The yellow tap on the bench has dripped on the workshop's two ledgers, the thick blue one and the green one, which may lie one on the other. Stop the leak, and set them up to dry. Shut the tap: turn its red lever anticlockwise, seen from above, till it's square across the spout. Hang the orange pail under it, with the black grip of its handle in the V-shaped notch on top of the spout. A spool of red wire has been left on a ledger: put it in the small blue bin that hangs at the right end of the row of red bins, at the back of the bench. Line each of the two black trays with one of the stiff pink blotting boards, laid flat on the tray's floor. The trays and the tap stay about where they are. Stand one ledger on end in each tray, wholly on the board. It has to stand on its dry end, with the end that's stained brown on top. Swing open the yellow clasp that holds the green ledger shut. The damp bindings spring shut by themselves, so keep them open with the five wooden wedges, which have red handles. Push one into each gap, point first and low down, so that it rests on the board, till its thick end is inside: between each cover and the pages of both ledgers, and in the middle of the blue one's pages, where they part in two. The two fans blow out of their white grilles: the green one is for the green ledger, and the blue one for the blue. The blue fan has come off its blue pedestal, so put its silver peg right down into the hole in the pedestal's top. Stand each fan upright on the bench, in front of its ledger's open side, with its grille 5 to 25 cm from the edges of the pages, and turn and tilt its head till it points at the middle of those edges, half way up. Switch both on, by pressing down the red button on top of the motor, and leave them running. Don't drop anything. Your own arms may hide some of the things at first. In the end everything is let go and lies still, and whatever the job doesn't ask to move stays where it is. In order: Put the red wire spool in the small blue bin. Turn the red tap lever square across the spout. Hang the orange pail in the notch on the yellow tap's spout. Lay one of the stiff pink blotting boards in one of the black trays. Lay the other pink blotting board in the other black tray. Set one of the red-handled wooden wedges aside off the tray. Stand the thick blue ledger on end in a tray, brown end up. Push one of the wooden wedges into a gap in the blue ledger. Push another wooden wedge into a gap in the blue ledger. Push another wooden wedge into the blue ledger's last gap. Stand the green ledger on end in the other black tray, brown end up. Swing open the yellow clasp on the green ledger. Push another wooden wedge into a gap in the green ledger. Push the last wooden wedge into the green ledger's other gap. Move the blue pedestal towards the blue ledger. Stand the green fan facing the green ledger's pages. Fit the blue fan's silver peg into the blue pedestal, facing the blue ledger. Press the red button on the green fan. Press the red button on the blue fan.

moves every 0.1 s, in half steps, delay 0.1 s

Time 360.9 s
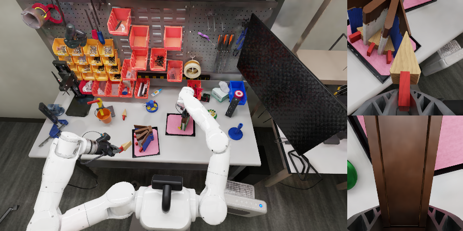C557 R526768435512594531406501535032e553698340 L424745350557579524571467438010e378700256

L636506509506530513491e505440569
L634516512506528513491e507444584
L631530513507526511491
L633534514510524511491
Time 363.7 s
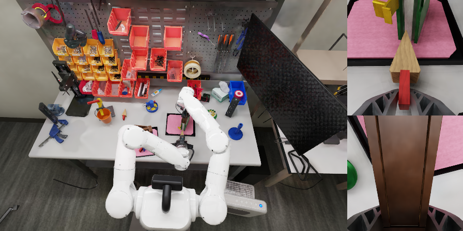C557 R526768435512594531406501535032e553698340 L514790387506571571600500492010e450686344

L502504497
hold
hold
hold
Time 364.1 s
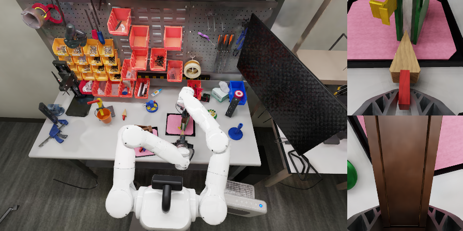C557 R526768435512594531406501535032e553698340 L514790387506571570600499492010e449690346

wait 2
L501502506
L504502509
L505502510
L505504510e493524512
L505506510501500498491e492526514
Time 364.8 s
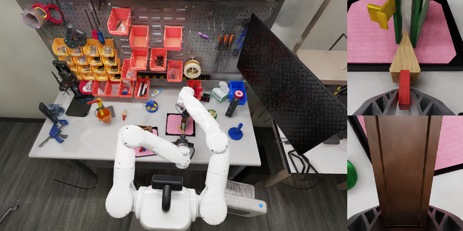C557 R526768435512594531406501535032e553698340 L515790389506571570600499493010e448690346

L505506508
L504502505
L502500504
hold
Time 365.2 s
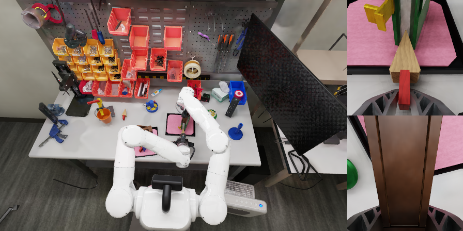C557 R527768435513594531407501536032e553698340 L516791390506571570600498493010e447693348

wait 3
L506500499
L508500495
L510500495
L516500493
L515500498
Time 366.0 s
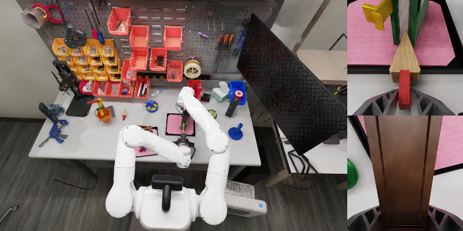C557 R527768435513594531407501536032e553698340 L517791390506571571600498493010e448694348

L514500504
L515500509
L515500514
R496502500 L515500518
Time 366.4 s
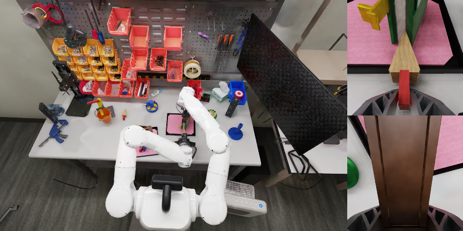C557 R527767435513594532407501536032e553698340 L518791390505571570600499493010e450694348

R494504499 L512498522
R490506496 L510498522
R490506494 L500500500500500500490
R488508493 L500500500
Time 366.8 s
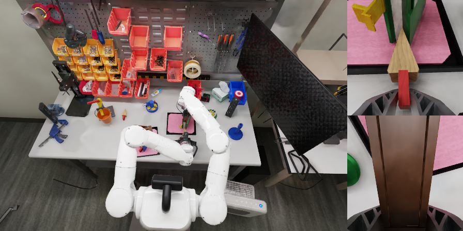C557 R528766436514594532407501537032e554698340 L520792392506571570600499493010e450695348

R488508493
R490508494
R490508494
R490508494 L497498501
R490508494 L495498497
R490508494 L491498495
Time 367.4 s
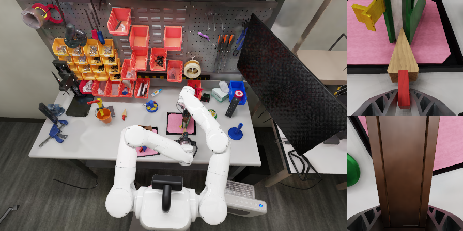C557 R528766436513594532407501537032e554698340 L520792392506571570600499493010e450695348

R490508494 L490498494
R491508495 L490498494503502499490
R493508496 L490498494
R493508496 L491500492
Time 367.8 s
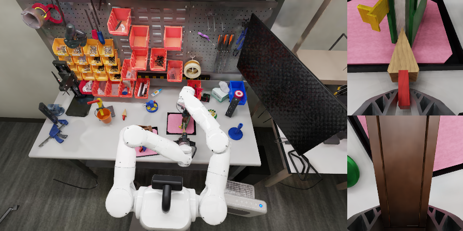C557 R528767435513594532407501536032e554698340 L518791391507571570600498492010e449694348

R493508496 L493498493
R493508496 L493498493
R492508497 L493498493502500501490
R492508497 L495500490
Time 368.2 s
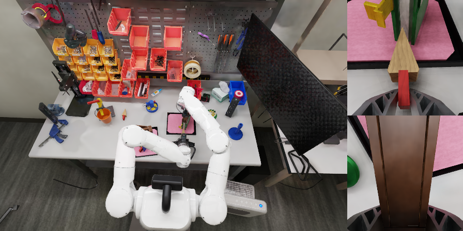C557 R528767435513594532407501536032e554698340 L517791390507571570600498492010e448694348

R493508496 L497500489
R495508497 L501500491
R495508497 L500500496
R493508496
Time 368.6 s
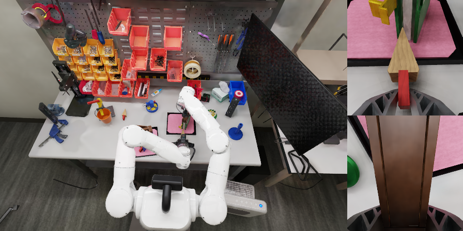C557 R528767435513594532407501536032e553698340 L516791389507570571600498492010e448693347

R493508496
R493508496
R493508496
R492508497
R494508499
R491508495
R492508490
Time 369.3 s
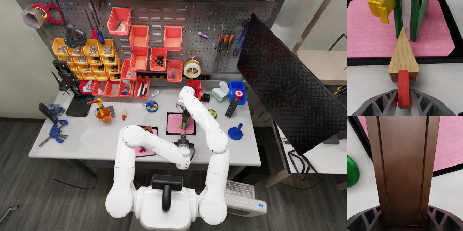C557 R528767435513594532407501536032e554698340 L516791388507570571600498492010e448693347

R490508489
R490508489
R494506494496500502490
R497508498e488492500
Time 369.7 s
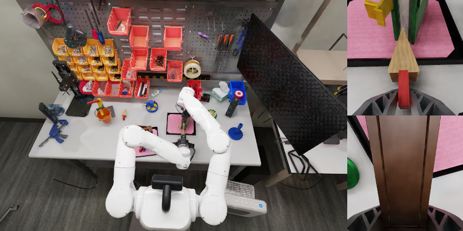C557 R527767434513594531407500536032e554697340 L516791388507570571600498492010e448693347

R501506503496500502490e486492501
R504502505
R505502503496500502490
R505502503
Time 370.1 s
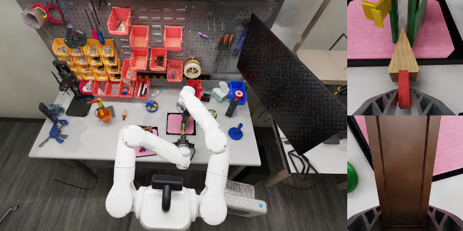C557 R527768434511595529407500536032e552697340 L516791388507570571600498492010e448693347

R505502503
R503502502
hold
hold
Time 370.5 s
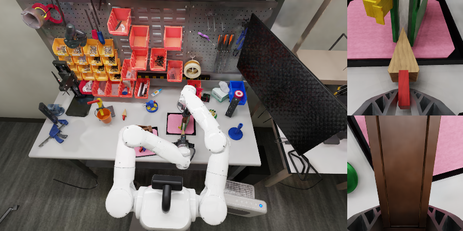C557 R527768434510596528407499536032e552697340 L516791388507570571600498492010e448693347

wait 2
L500498500499502502491
L502498501496502502491
L502498501496502502491
L503496502497502501491
L502498501496502502491
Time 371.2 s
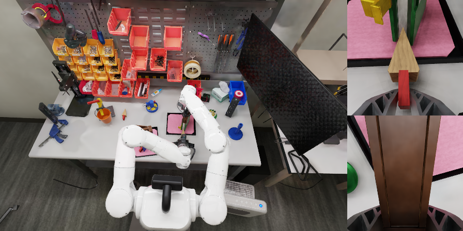C557 R527768434510596528407499536032e552697340 L516791388506571570600500491010e448693347

L502498501496502502491e488510504
L502496501496502502491e487510506
L501502498493502503491
L500500500495502504491
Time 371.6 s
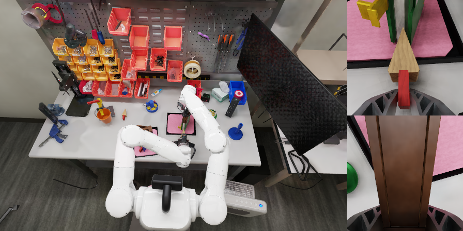C557 R527768434510596528407499536032e552697340 L517791388506573568599501489010e446694348

L502498501496502502491
L503498499496502502491
L500498500
hold
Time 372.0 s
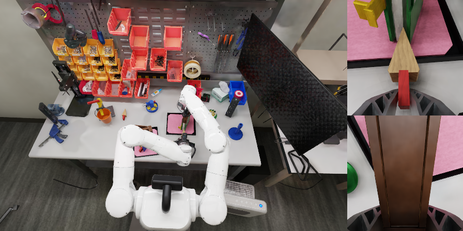C557 R527768434510596528407499536032e552697340 L517791388506574567599502489010e446694348

hold
hold
hold
hold
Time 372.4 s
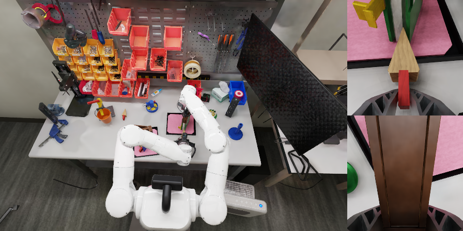C557 R527768434510596528407499536032e552697340 L517790388506575566599502488010e446694348

hold
L501502503
L502502504
L504502505
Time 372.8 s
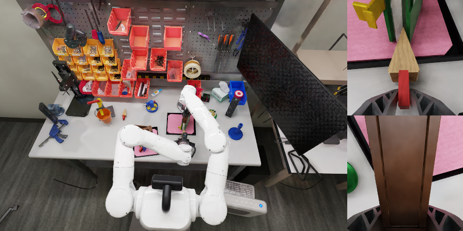C557 R527768434510596528407499536032e552697340 L517790389506575566599503488010e446694348

L504502505
L505502503
L505500503
L507500504
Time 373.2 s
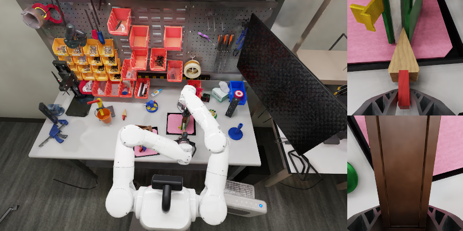C557 R527768434510596528407499536032e552697340 L517790390506575566599503488010e446695348

L508500503
L510500504
L510500506
L512500507
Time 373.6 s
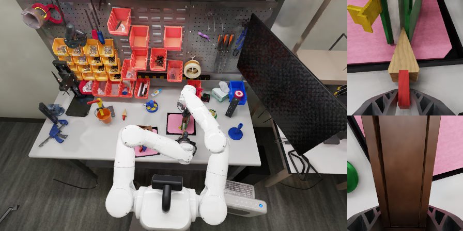C557 R527768434510595528407499536032e552697340 L518791390505575566599503489010e447695348

L513498510
L509498508
L507498504
L505498503
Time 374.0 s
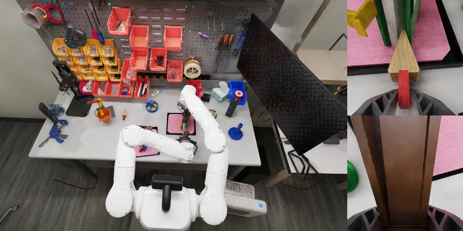C557 R528768435510595528407499536032e552698340 L519791391505575566599503489010e448695348

L505498503
L504498500
L504498500
L504498500
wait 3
L503500507
L506500513
L507500519
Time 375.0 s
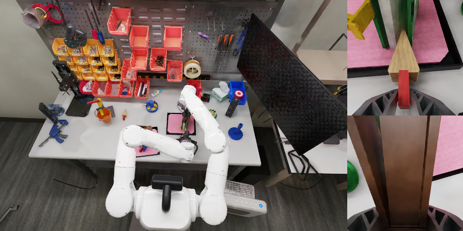C557 R528768435510595528407499536032e552697340 L520791392506575566599503488010e448695348

L505500519
L503502518
L503502518
L503502518
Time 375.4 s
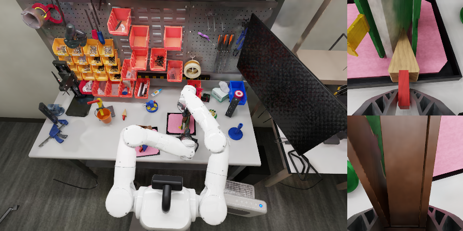C557 R528768434510595528407500536032e552698340 L522790396506575566599503488010e449696348

L505502519
L505502519
L506500520
L504500521
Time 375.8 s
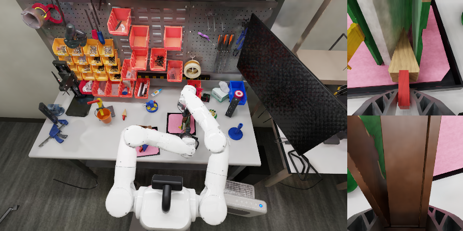C557 R528768435510595528407500536032e552698340 L522791399506575566599503488010e449697349

L504500521e498514503
L504500521
L505500519
L501498514
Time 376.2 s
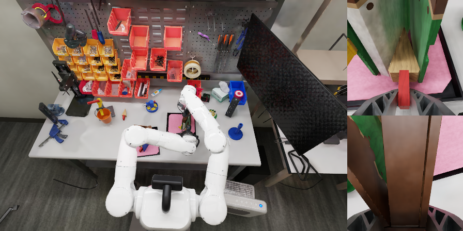C557 R528768435511595528407500536032e552698340 L524791403506575566599503488010e450699349

L500502512
L500506512
L498506511
L499510506
